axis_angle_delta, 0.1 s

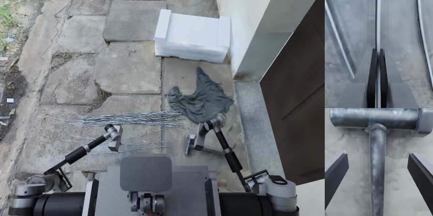R 412 -238 119, 2 9 -100, 97 -23 0, 46. L 425 276 52, 1 -1 -100, 99 -13 1, 2. Camera -27 -42 1412, 47 2 -88, 0 -100 -2

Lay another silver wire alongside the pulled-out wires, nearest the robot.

right position: -0.1 -0.1 -0.3; rotation: -0.60 0.56 -0.58 0.9; gripper: 4.7
left position: -8.2 0.8 -0.7; rotation: -0.02 0.73 0.68 3.7; gripper: 0.0
